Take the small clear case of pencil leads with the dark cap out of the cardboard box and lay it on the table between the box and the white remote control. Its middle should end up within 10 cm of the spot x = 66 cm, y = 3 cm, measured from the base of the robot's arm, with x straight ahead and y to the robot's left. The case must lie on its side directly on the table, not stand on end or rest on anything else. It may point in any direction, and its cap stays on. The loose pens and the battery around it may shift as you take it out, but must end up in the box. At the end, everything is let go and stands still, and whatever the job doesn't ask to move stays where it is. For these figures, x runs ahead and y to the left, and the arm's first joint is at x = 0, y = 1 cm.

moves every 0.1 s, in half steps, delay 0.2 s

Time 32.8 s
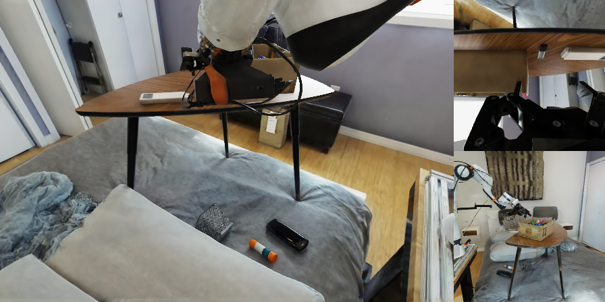C537 R488543388483556581402500479085e605453323

hold
hold
hold
hold
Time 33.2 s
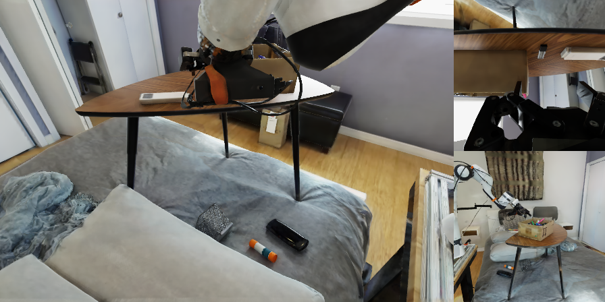C537 R488543388483556581402500479085e605453323

done
